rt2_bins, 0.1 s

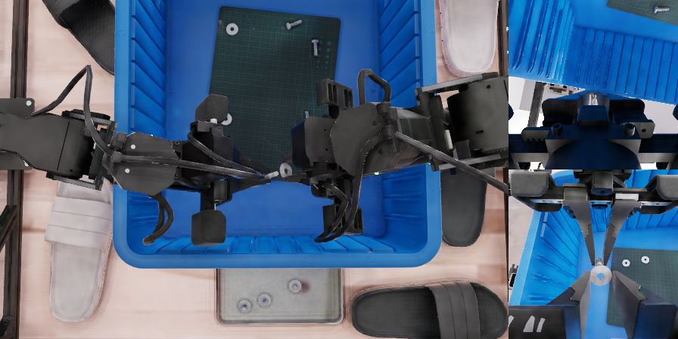R -79 -42 249, -14 68 -72, 98 2 -17, 20. L -86 -3 213, -8 -90 -44, 98 0 -18, 10. Camera -118 -7 861, 6 2 -100, 0 -100 -2

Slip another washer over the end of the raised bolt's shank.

0 128 129 127 131 128 127 255 128 128 128 128 128 128 255
